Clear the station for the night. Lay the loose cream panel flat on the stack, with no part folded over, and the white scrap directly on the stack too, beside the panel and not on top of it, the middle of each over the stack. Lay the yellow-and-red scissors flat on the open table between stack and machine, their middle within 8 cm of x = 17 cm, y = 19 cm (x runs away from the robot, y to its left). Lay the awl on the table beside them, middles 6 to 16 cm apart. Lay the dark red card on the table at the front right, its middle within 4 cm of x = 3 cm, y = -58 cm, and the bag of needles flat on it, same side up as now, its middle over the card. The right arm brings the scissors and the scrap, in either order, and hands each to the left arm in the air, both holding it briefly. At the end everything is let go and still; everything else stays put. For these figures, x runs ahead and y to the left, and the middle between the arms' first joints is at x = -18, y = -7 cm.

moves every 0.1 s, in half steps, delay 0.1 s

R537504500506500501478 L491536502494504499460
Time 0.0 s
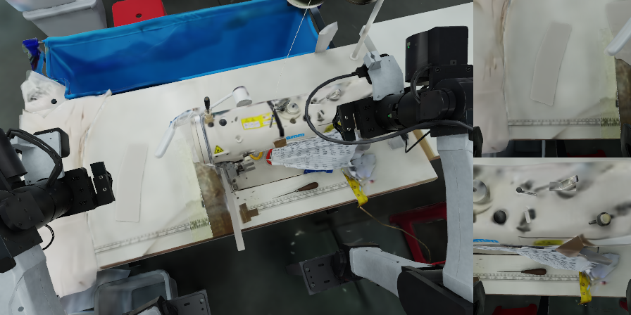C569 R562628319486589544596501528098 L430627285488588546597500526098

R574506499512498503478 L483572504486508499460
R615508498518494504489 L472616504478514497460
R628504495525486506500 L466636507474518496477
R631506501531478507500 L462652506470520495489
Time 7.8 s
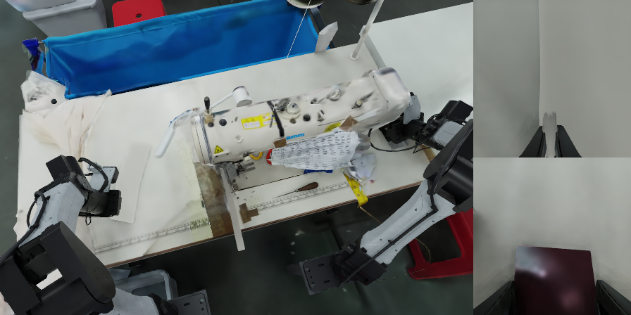C569 R619703359468567567591501542055 L413704290499600509600501501008

R518446428 L447450500469534538500
R533436401504500493500 L389442526481550549500
R539438384511498486500 L349448525489552547500
R541442382517496481500 L334456509489550539500
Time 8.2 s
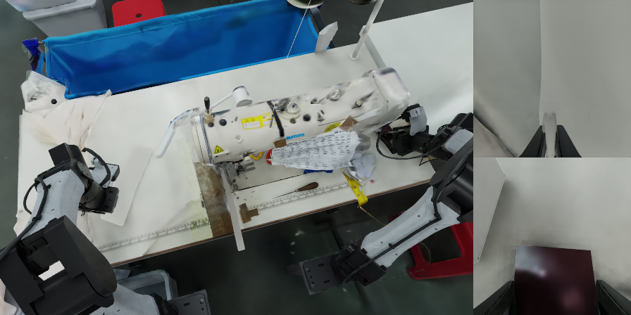C569 R620702341465570562592513537055 L404699291482598497597517481008

R536442389521492480500 L325460493492534527500
R532442395521488478500 L330458488492526517500
R529458427524486477500 L345460487498512508500
R529476455527486473500 L360462486502502500500
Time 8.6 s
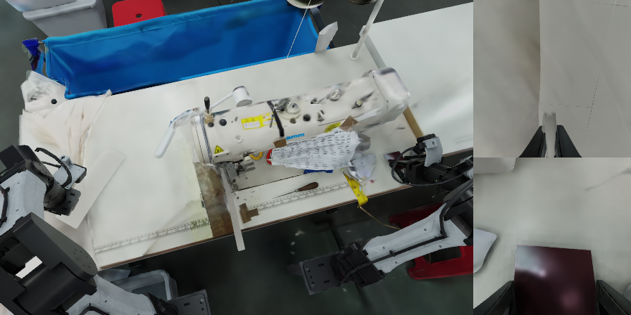C569 R623702320464570562592516535055 L375695289472596496592526471008

R521488488524486475500 L412476490509484490500
R516498500517490479500 L453486499516470483500
R517496506512494482500 L488492508521460480500
R516494504507496487500 L495492513525454481500
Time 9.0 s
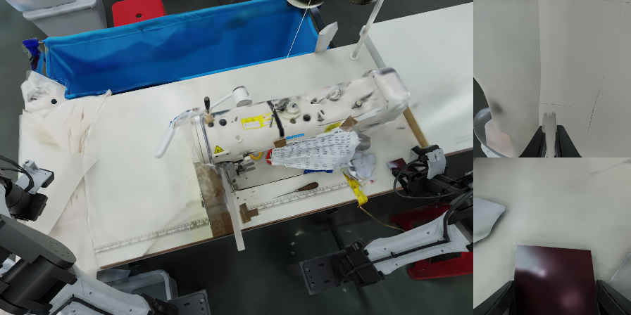C569 R624703318465567566591508540055 L365695285480598494597519482008

R516494504505496489500 L495490511524450483500
R516494504505498489500 L496490509524450483500
R516494504505498489500 L496492509525450481500
R514494501502498490500 L498492508523450481500
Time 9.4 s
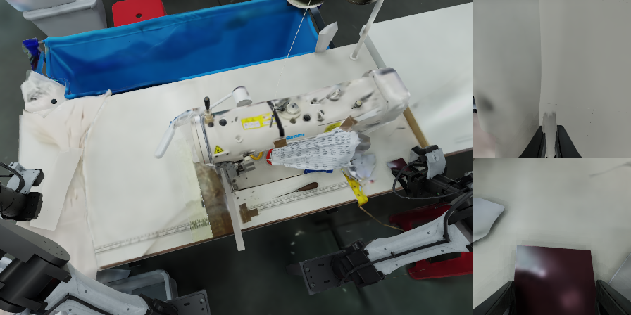C569 R624703318465566566591507541055 L365696284489599499599511506008

R516494502502498490500 L498490510521456482500
R516494504502498490500 L497490512520460486500
R516494504502498490500 L497486514516472491500
R514494501502498490500 L497484512512482494500
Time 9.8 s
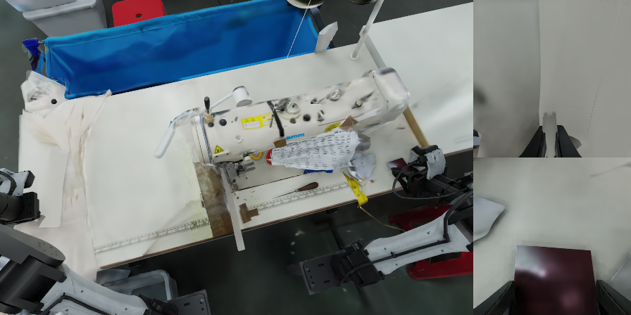C569 R624703318465566566591506541055 L365697283497600504597502525008

R512494503502500492500 L495484511509490498500
R512494503 L493484511509494498500
R508492502 L494484509506496499500
R506492501 L494484509506496499500
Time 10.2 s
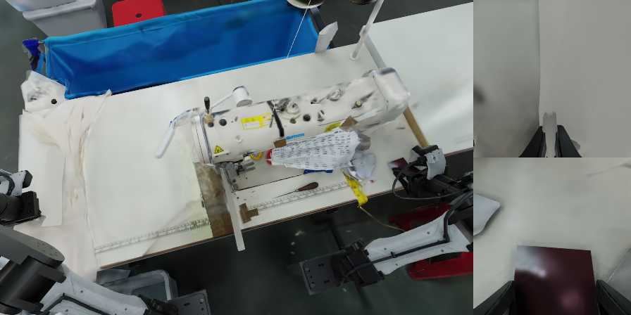C569 R625703318467567566591504542055 L365697284498600505596501528008

R506492501 L494486507506496499500
R506492501 L497490505
R506494501 L498496502
R506494501
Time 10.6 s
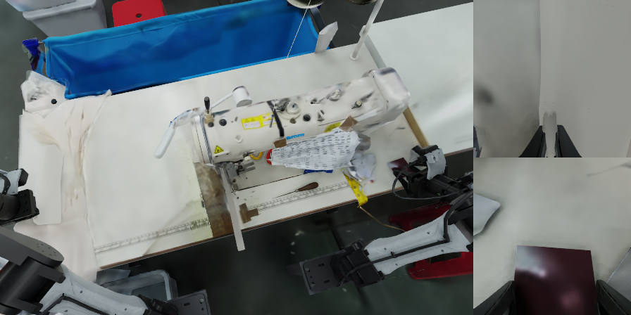C569 R625703318467567566591504542055 L365695285498600508596500530008

R506494501
R504494501
R503494503
R502494502
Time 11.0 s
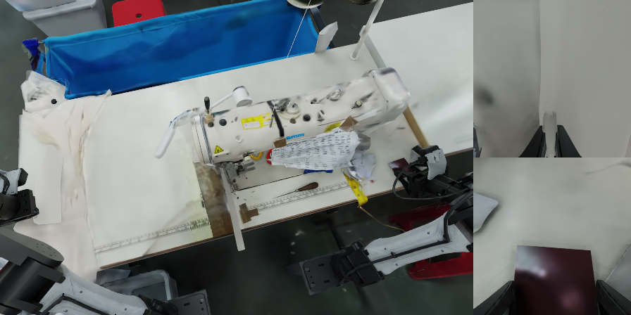C569 R625703318467568566591503542055 L364695285498600508596500530008

R502494502
R501494504
R499494504
R499494504
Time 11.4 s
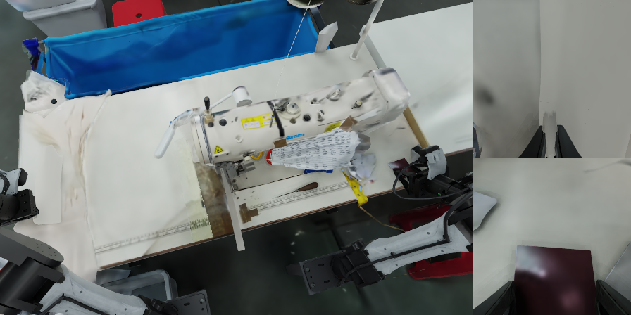C569 R626703318468568566591502541055 L364695285498600508595500530008

R499494504
R499494504
R499494504
R499494504
R499494504
R499494504
R499496504
R498496502
R498498502
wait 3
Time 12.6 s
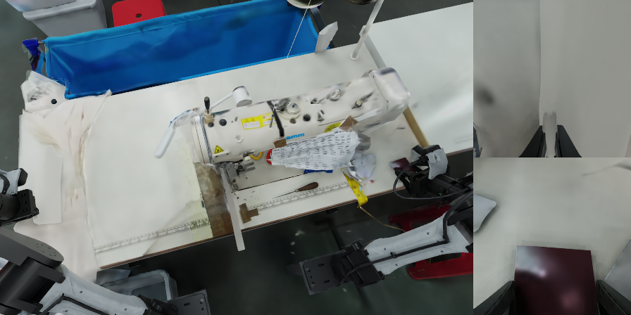C569 R626703318468567567591502541055 L364695285498600508595500530008

hold
hold
R490502498 L500498500498500500538
R481504496 L500498500498500500538
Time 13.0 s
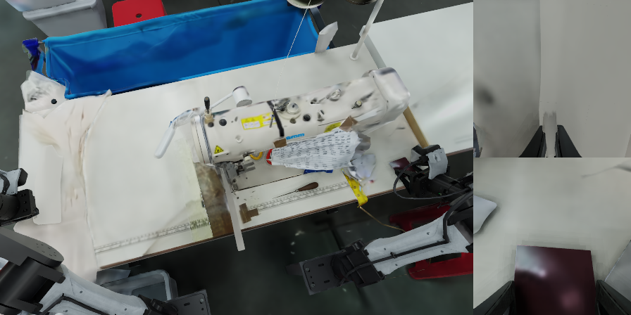C569 R626702318468567567591502541055 L365695285498600508595500530026

R481504494 L500500500500500502520
R479508491
R483512492497500505500 L505472497
R483512492497500505500 L505442495
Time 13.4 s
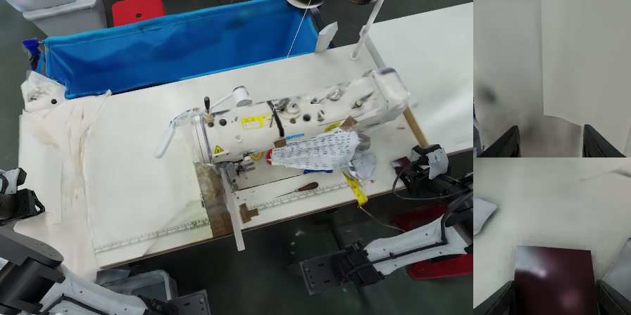C569 R626701318469567568591500541055 L365694285499600507595499530046

R483512492497500505500 L498426502
R483512492497500505500 L488424508505500507500
R487508495 L490446506503500507500
R492506498 L490466506503500507500
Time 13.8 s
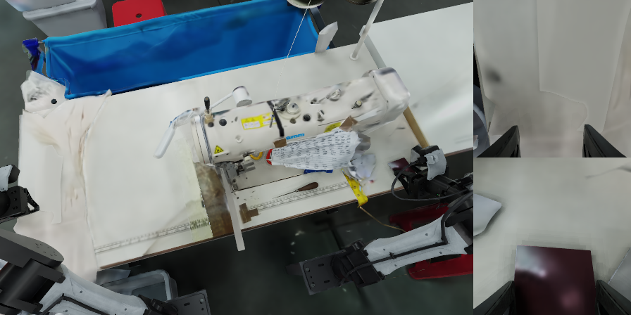C569 R624702317468567567591502541055 L365685285500600506595498530046

R496504499 L495480503
L498486502
L498486502
L498486502
L498486502
L498488502
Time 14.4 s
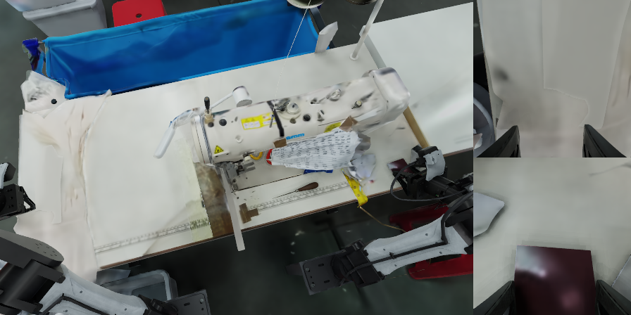C569 R624703317468567567591502541055 L365684285499600507595499530046

L500490502
L500490502
L500490502
L500490502
L500490502
L500490502
L500490502
L500494502
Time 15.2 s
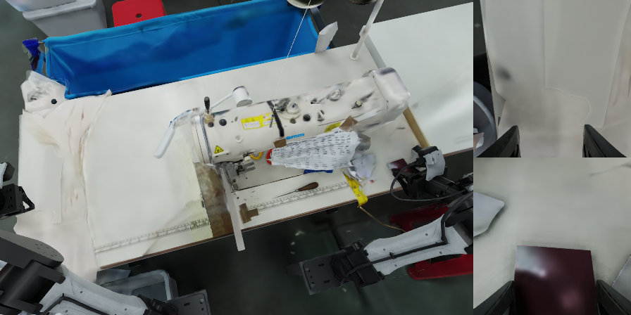C569 R624703317468567567591502541055 L364683285498600507595500530046

hold
hold
hold
hold
R500500500500500500520 L538500496500510500500
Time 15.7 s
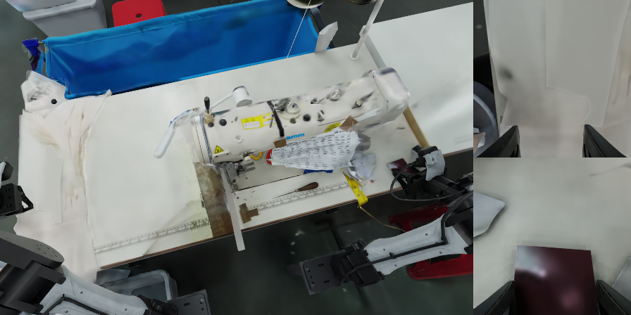C569 R624703317468567567591502541055 L364683285498600507595500530046

R500500500500500500520 L576500493500518502500
R500498500500500500511 L626500486500530502500
L655504488500540502500
R502466500498502502500 L670510485496546501500
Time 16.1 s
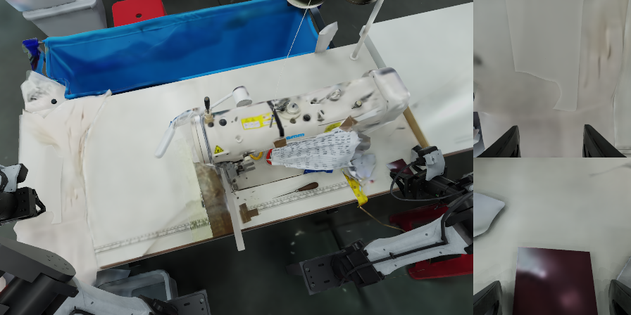C569 R624703317468567567591502541074 L381680283496600509598503520046

R502434502496504501500 L668514483496546501500
R522424513482526500500 L665518480494546501500
R547428527470546495500 L663518478494544501500
R551454526456562502500 L661520477496544501500
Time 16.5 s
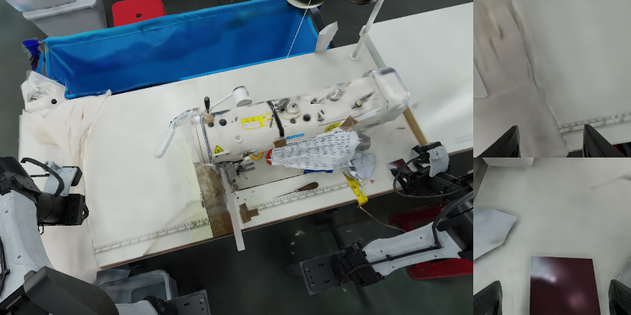C569 R624694319472571564594506534074 L409679281496599509600505495046

R551478520447572508500 L661520477495542503500
R556492515442578509500 L659520477493540503500
R559492511441582507500 L659522477493536503500
R561494510441584507500 L657524478491532502500
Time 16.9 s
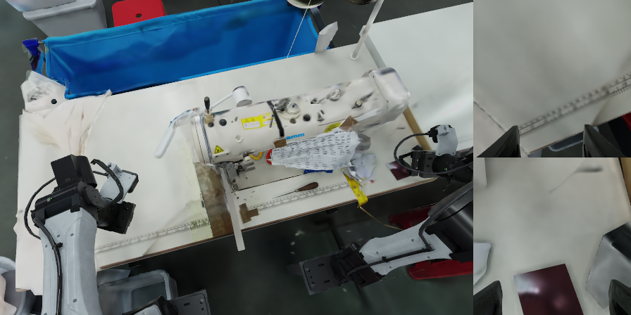C569 R628691323486586549599516501074 L437677280495599513594509467046

R563502510441584505500 L657526478489530504500
R562510508441584505500 L655530486489528504500
R562508508442582503500 L652532492488526506500
R559504510447576500500 L646534501488524508500
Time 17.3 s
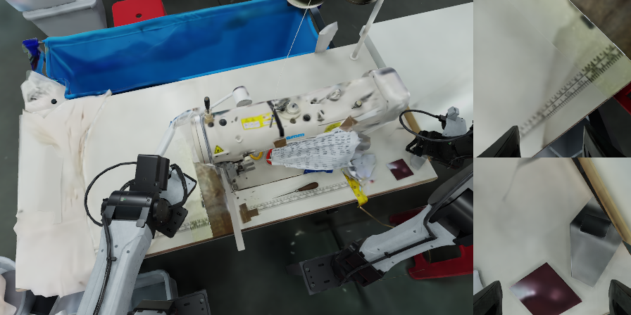C569 R633690326493597524590516460074 L466678280498599515582510444046

R557502511452570495500 L644534515488524509500
R548504507463556493500 L646528535494524509500
R542504504471544491500 L647528546498526510500
R531504499481528492500 L647530550498530510500
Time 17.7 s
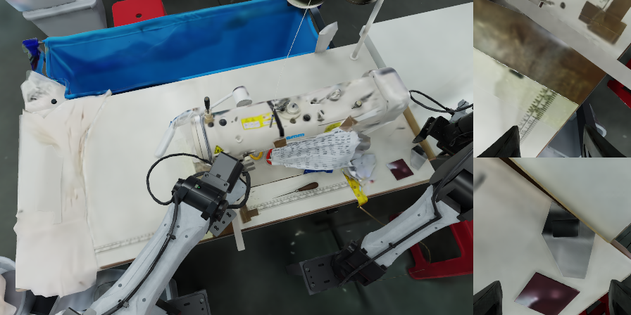C569 R638690328495600505575507434074 L492680284497599512570511429046

R525504498489516493500 L646534552498532510500
R517504496491508494500 L646534552498534510500
R515506495493504496500 L645538548495536511500
R515506495493502496500 L644540545495540513500
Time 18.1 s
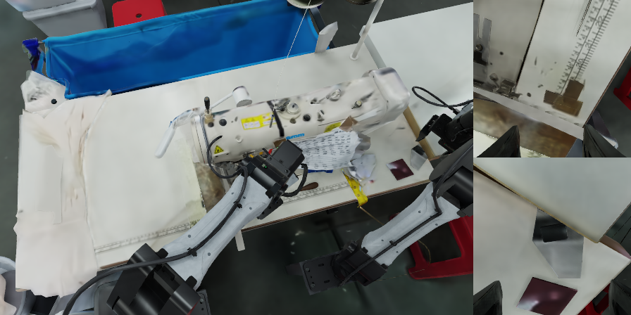C569 R640690329497600503570504429074 L519681294498599514555513418046

R513506497493502496500 L644544545495542513500
R511506496495502497500 L636546543497542514500
R507502497 L628548542497540512500
R504500499 L598548531497534512500
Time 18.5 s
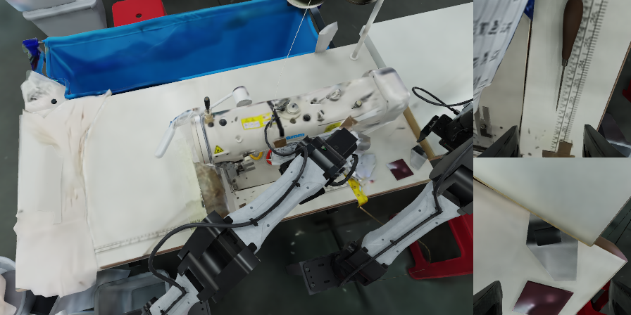C569 R641691328498600500570501428074 L543682302498599514538514408046

L573550523498528510500
L537546510498518510500
L516546504496512507500
L501544496496508509500
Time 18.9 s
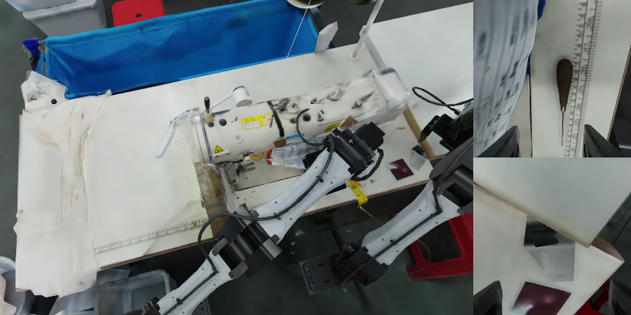C569 R641691328499600500570500428074 L552683305499599515529515406046

L499544496493506511500
L497544493493506511500
L499546496494506509500
L497544493493506511500
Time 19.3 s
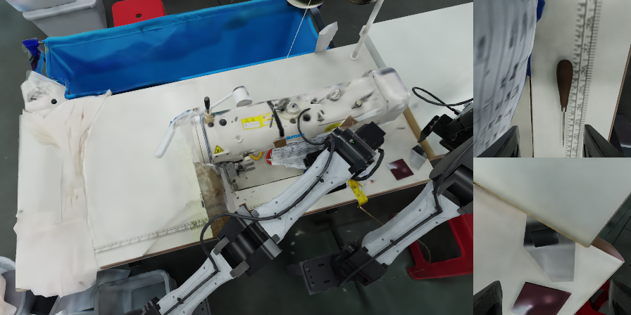C569 R641691328499600499570500428074 L552684305498599514528514405046

L497534493496504509500
L499522496
hold
L498494500
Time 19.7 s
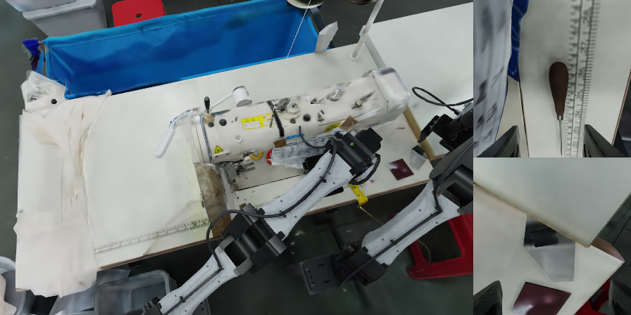C569 R641691328499600499570500428074 L552690304494599512525514404046

L498494500
L498494500
L500494500
L498494500
L500494502
L500494500
L500494500
L500494502
L500494500
L500494500
L500494500
L500494500
L502494502
L502494502
R491528496508496492510 L503520505501496496500
R481558494516492485510 L505546507501492496500
R473564486510492490505 L501562504498492498500
R476540488506494493500 L498560502498492498500
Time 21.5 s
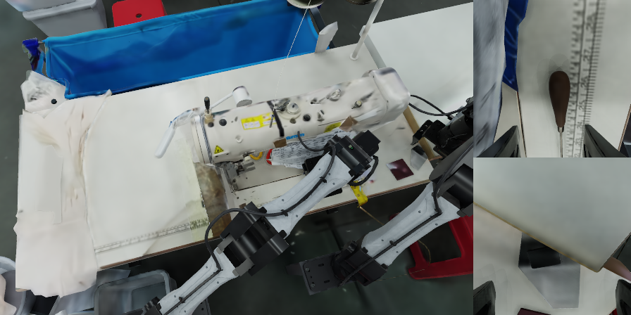C569 R640702327502600503570501429084 L552696305495599513526514405046

R491516504506494493500 L500544502498494498500
R495510505505494495500 L498530500
R494510501503494497500 L502512502501496496500
R490510498 L500506500
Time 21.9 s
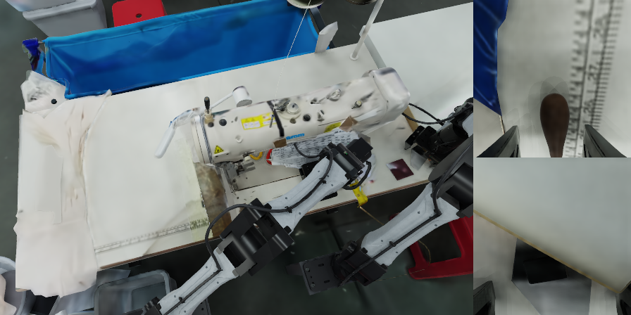C569 R641704328506600506570501429084 L552703305494599513527514405046

R487510493
R487510493 L502494502501496496500
R487510493 L501494504501496496500
R487510493 L501494504501496496500
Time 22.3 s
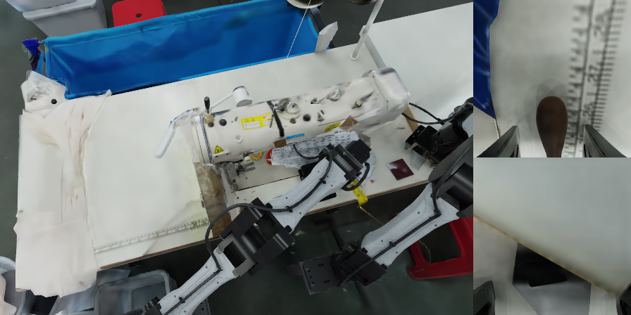C569 R641704328506600507570501429084 L552704305494599512527514405046

R487510493 L503494503
R487510493 L502496500
R487510493
R487510493
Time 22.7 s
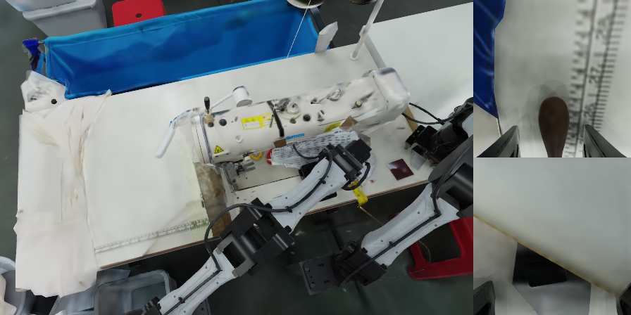C569 R641704328506600507570501429084 L552703305495599513528514405046

R487510493
R487510493
R487510493
R485502493500502502500
R486494491500508502500
R486500491500508500500
R486508491500506500500
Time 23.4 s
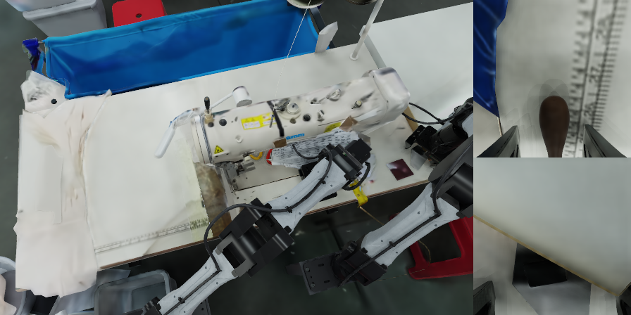C569 R641704328506600507569501428084 L552703305495599513529514405046

R486508491
R484508490
R484508490
R484508490
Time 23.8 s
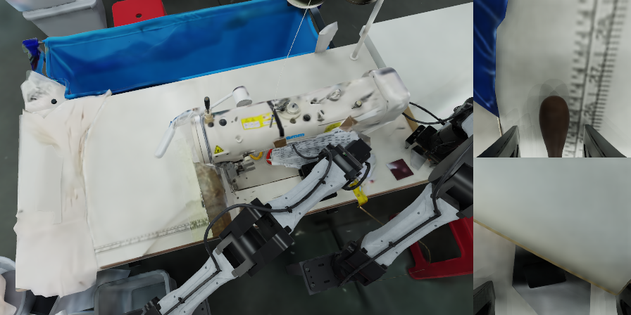C569 R641704328507600507568501427084 L552703305495599513529514405046

R484508490
R484508490
R484508490
R484508490
R482496490498506502500
R480486489498512502500
R478490489498514502500
R479492491500512500500
R481500492500508500500
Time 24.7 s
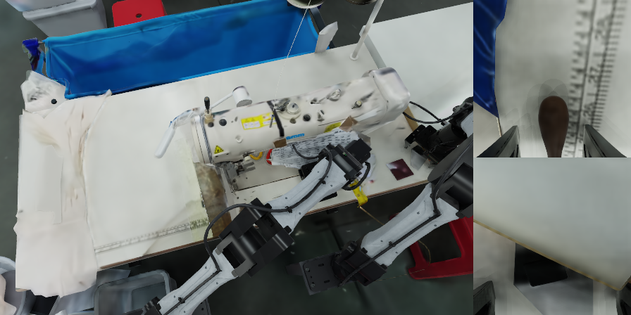C569 R640704328507600506564501423084 L552703305495599513529514405046

R482508490
R482508490
R482506490
R482506490
